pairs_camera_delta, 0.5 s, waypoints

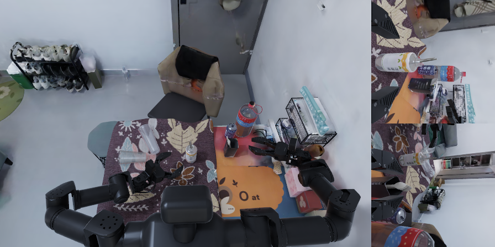R 354 109 1175, -85 -22 48, 47 -73 50, 45. L -42 193 1191, 71 -40 58, 68 62 -40, 95. Camera 1245, 1 -55 -83

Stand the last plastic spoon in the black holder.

R: position x=+6 y=-4 z=-9 rotation rx=+0.0 ry=+0.8 rz=-0.5 grip=+1 | L: position x=+0 y=+0 z=+0 rotation rx=+0.0 ry=+0.0 rz=-0.1 grip=+1
